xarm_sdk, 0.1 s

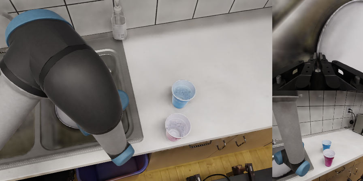R 294 409 -93, -25 24 -94, -66 67 34, 5. Camera 357 -4 890, 9 46 -88, 98 -20 0
arm.set_servo_cartesian([294.3, 409.3, -92.9, 159.8, -0.5, -135.0])
arm.set_gripper_position(49)

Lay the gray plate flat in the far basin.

arm.set_servo_cartesian([294.2, 409.0, -93.0, 159.8, -0.5, -135.0])
arm.set_gripper_position(199)
